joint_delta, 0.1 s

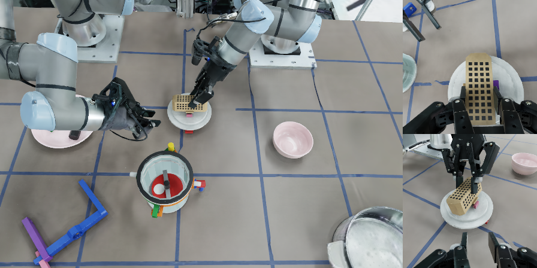R joints 88 -71 111 -99 -49 -135, 429 -80 111, -37 67 -64, 87 49 1, 33. L joints -104 -95 -145 -8 65 -285, 346 32 90, 24 -49 -84, -96 0 -27, 39. Camera 876 14 801, -50 5 -86, 1 100 5

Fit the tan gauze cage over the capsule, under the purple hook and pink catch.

R500500500500500500499 L501493499509498502462
